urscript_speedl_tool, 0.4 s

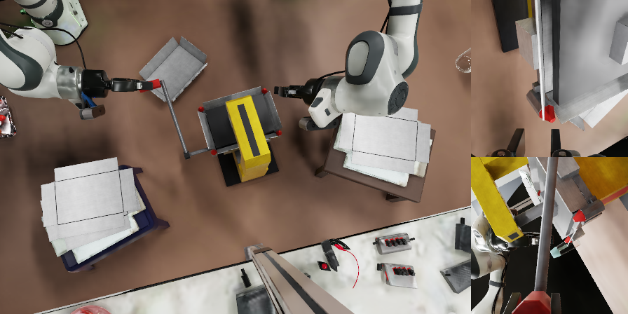R -244 805 376, 99 14 2, -13 87 48, 25. L 135 857 384, -59 72 37, -81 -53 -24, 24. Camera 1078, 0 98 21, 100 0 0

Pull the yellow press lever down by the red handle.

speedl(in_tool([0.095, -0.214, 0.031, 0.00, 0.01, 0.00]), a=5) # right
rq_move(254) # right
speedl(in_tool([0.000, 0.000, 0.000, 0.00, 0.00, 0.00]), a=5) # left
rq_move(186) # left
